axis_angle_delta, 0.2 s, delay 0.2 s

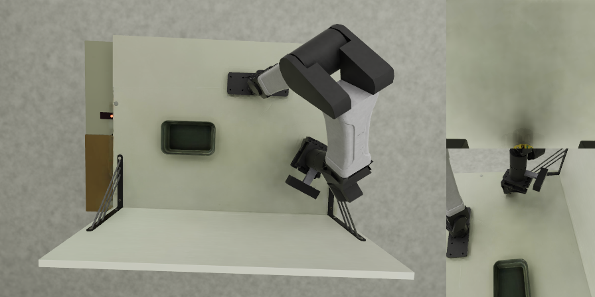R 182 174 28, -2 -1 -100, -44 -90 2, 30. Camera 154 -112 717, 8 1 -100, -4 100 1

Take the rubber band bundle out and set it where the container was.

position: 0.0 0.1 -0.7; rotation: 0.21 -0.10 0.97 1.2; gripper: 2.5
